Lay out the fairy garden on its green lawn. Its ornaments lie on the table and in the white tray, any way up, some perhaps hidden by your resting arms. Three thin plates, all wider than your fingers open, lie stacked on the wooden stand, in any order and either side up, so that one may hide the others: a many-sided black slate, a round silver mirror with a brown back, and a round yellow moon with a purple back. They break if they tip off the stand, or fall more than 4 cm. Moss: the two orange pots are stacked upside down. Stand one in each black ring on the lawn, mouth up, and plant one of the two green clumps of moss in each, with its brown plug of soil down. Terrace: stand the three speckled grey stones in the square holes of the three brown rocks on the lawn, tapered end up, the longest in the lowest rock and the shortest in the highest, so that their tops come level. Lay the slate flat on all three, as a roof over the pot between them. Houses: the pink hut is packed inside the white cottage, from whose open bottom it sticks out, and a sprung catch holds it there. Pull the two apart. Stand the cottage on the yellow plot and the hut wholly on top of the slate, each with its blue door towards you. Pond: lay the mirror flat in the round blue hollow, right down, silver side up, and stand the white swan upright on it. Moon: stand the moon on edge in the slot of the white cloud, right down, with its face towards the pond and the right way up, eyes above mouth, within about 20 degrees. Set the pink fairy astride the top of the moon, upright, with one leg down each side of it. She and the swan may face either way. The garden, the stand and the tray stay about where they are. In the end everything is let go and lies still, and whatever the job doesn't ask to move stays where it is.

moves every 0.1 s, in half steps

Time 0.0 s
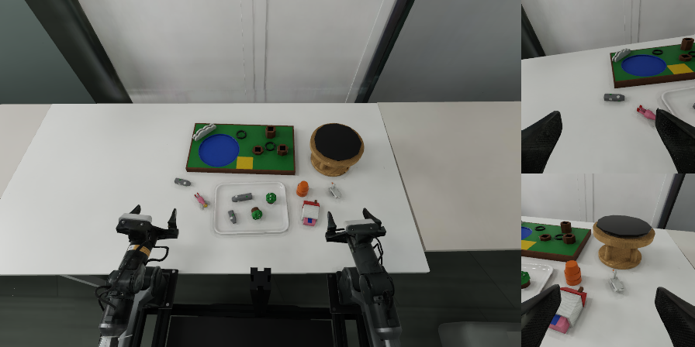C559 R564691331493532595600495509100 L423690332504533594599509493100

R498502502492500499500
R496504504484498499500
R489504511470496499500
R485504517462496499500
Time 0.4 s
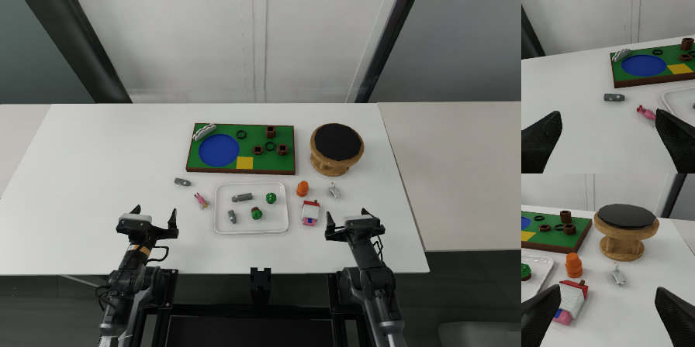C559 R563693332492543590599496510100 L423690332504533594599509493100

R482506524456494498500
R478508528454492498500
R473510534451492496500
R467510541451492496500
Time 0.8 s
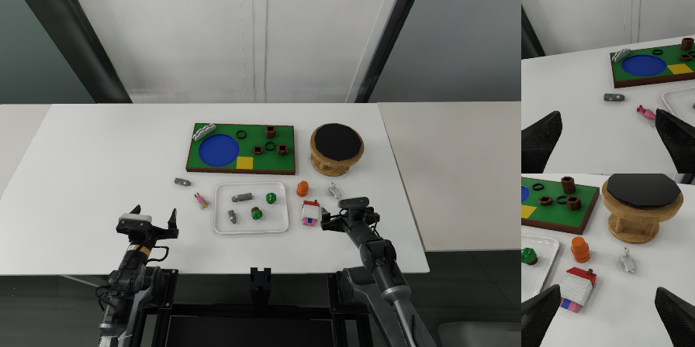C559 R559694336489566574599499515100 L423690332504533594599509493100

R462512549453494496466
R463514557453494494466
R459518562455494494480
R455520564457496494500
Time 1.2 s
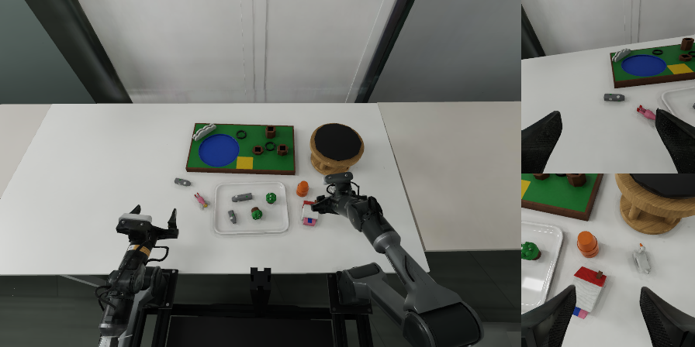C559 R552697346489584553598500519067 L423690332504533594599509493100

R462518549467496495500
R462524547470500497500
R460530552469500495500
R459534554467500495500
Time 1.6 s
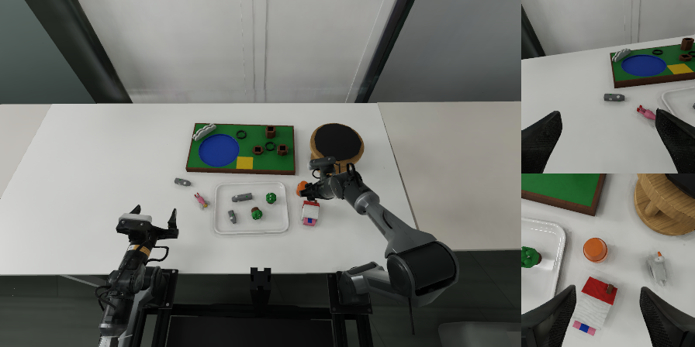C559 R546702355492593536598501520067 L423690332504533594599509493100

R473522534478500496500
R478522526482502498500
R480526522484502497500
R480528524486502497500
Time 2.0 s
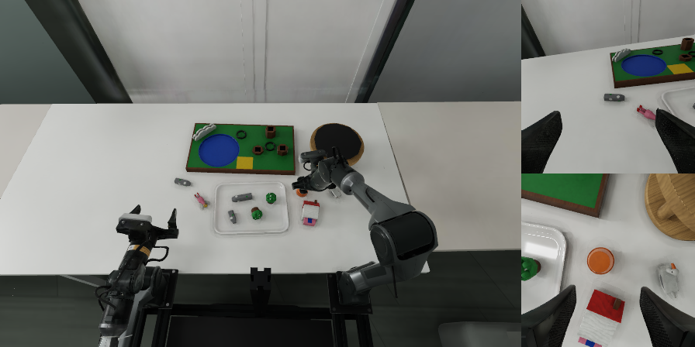C559 R542706361494596526598501520067 L423690332504533594599509493100

R482524520488502497500
R485518515490502497500
R489514513490502497500
R491512511492500499500
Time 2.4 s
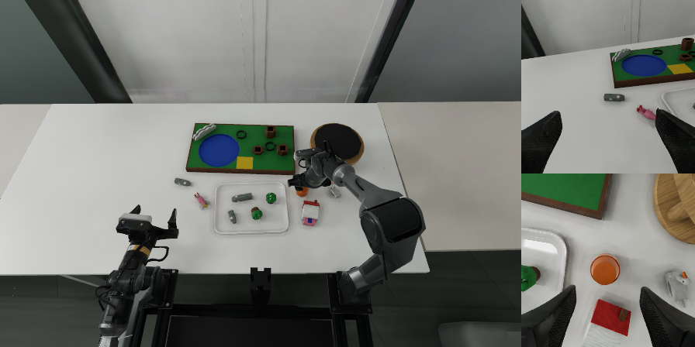C559 R540710364495598521598500519067 L423690332504533594599509493100

R491512509492500499500
R491512509492500499500
R491512509492500499500
R492508505494500499500
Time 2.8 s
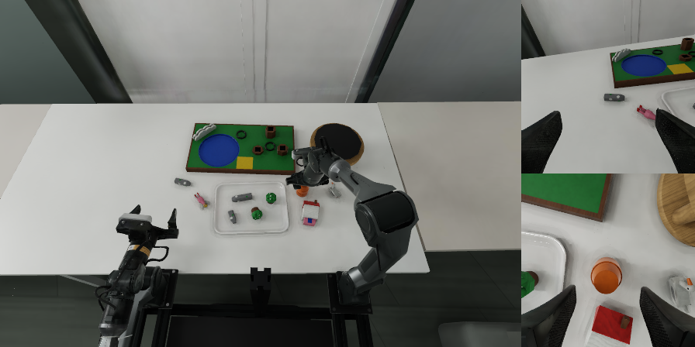C559 R539712365496598518598500519067 L423690332504533594599509493100

R494504503
R496502500
hold
hold
hold
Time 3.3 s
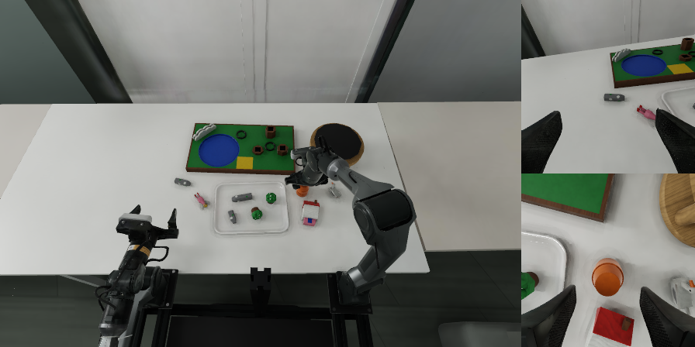C559 R538712366497599517598500519067 L423690332504533594599509493100

hold
hold
hold
hold
R498518504
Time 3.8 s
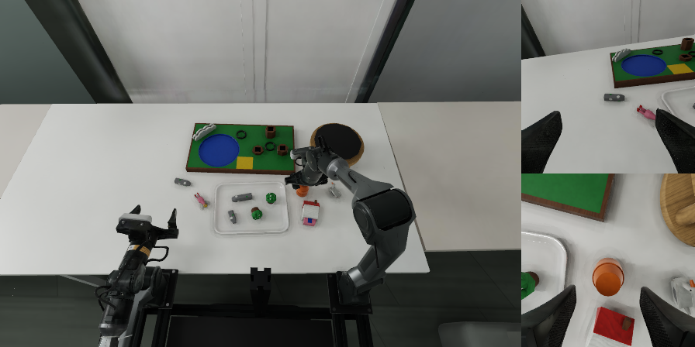C559 R538712366497599516598500519067 L423690332504533594599509493100

R497534506
R495540508
R497534508
R498530504
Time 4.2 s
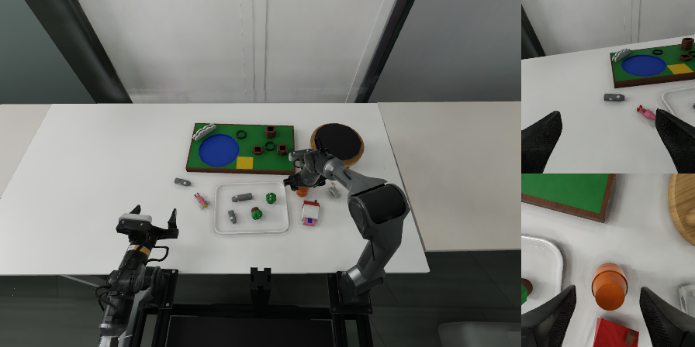C559 R538717367497599516598500519067 L423690332504533594599509493100

R500526504
R500526502
R500524502
R500522502
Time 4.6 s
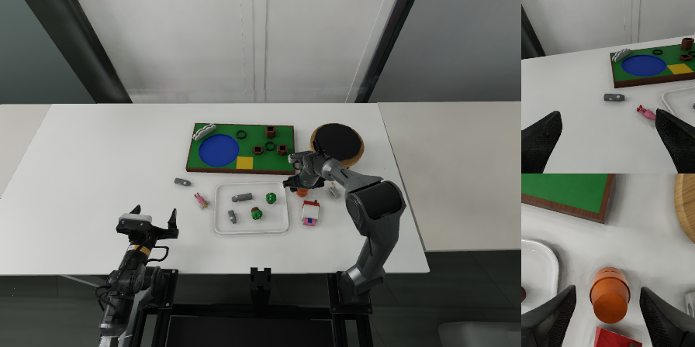C559 R537721367497599516598500519067 L423690332504533594599509493100

R500522502
R500520502
R500514500
R500508498
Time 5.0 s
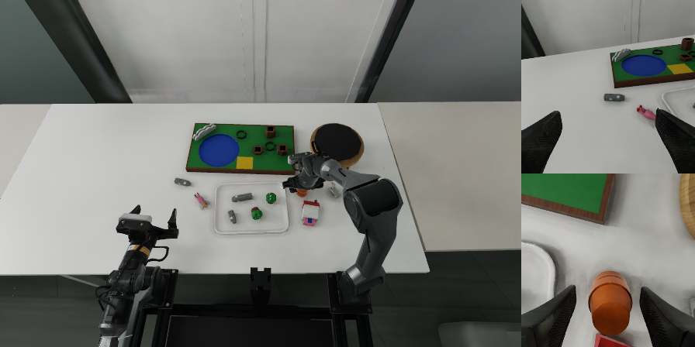C559 R537723368497599516598500519067 L423690332504533594599509493100

R502504498
R502504498
R502504498
hold
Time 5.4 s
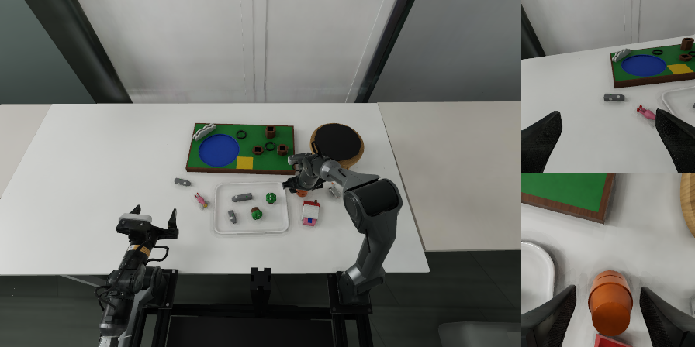C559 R537724368497599516598500519067 L423690332504533594599509493100

hold
hold
hold
hold
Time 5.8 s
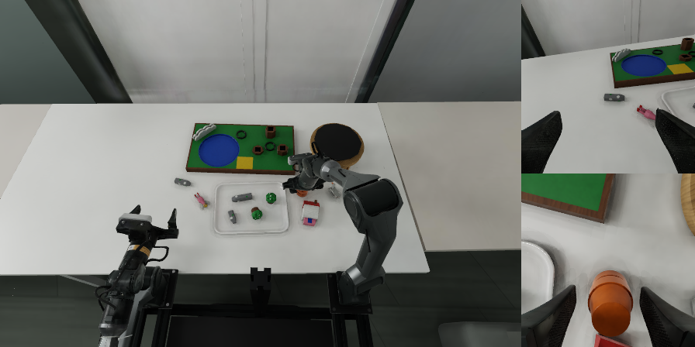C559 R537724368497599516598500519067 L423690332504533594599509493100

R500500500498500500462
R500500500498500500462
R500500500498500500477
R500500500498500500487
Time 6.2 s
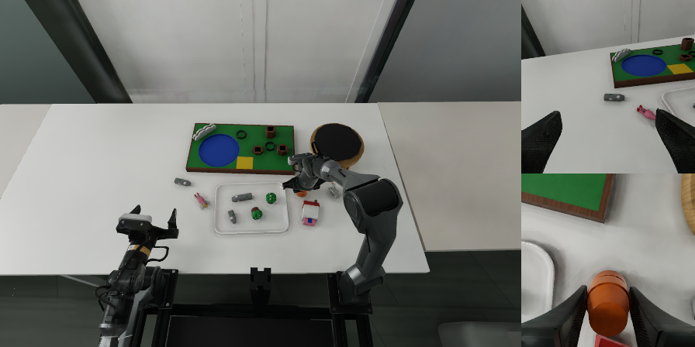C559 R537724368497599516598500519043 L423690332504533594599509493100

R500500500500500500487
R500500500500500500487
R500498500 L504498502495500494500
R500494500 L508496503489500487500
R500486500502500502490 L519490506480498478500
R500476502 L527486510473498466500
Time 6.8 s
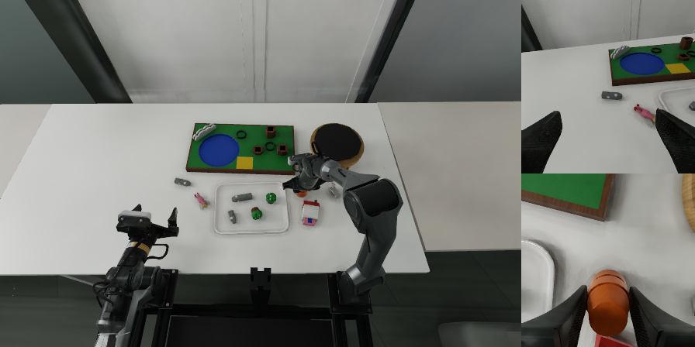C559 R537724367497599515598500519043 L424689333505538592600504493100

R498460504506500501490 L535486513470498460500
R499446506506500501490 L539486515468498459500
R491442511512500501490 L544488518466498459500
R485444513516498501490 L546488520466496459500
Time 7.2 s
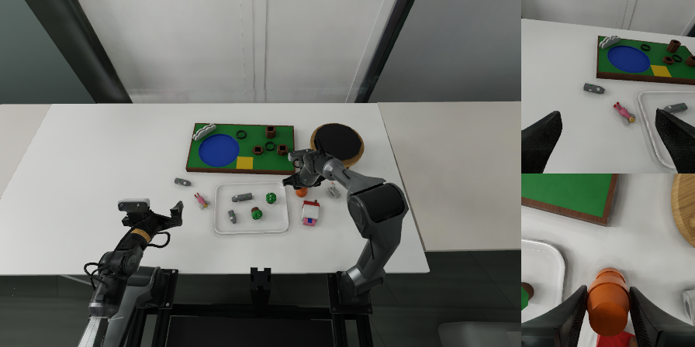C559 R536717368496598518598501519043 L429686336514551585598482495100

R475452518526498504490 L548486524466496459462
R468458525535496505490 L550486526466496459462
R462464529541496510490 L553486528466496459476
R461468532543496512490 L555488529466498459495
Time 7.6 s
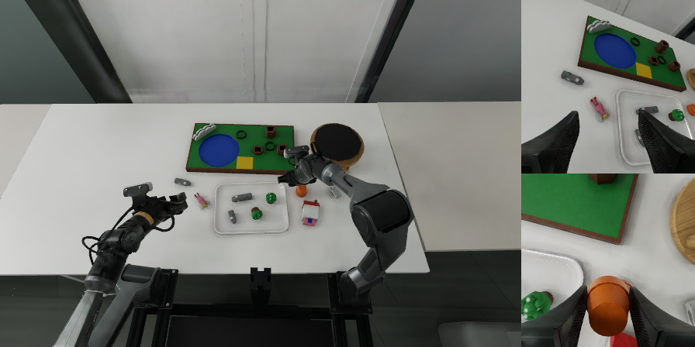C559 R531712371492594533598501521043 L437683340525562575592460502063

R459466532542494516490 L557488533466498459500
R457464532542494518490 L557488535466498459500
R453462532540494523490 L560488539466498461500
R451460532538494525490 L560488543466498461500
